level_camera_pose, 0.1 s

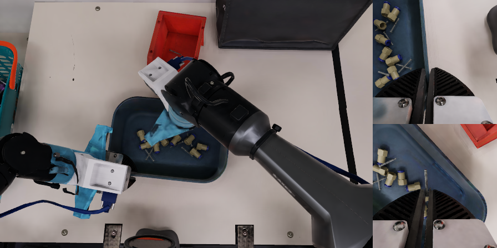R -10 596 180, -8 99 14, 76 -3 64, 3. L -118 625 74, 53 85 -1, -23 13 -96, 4. Camera 691, 0 96 28, 100 0 0
R498649295492599514576497564003 L471656269553585499477513404004

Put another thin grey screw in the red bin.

R497644315485596524549486586000 L471656269553585499477513404000
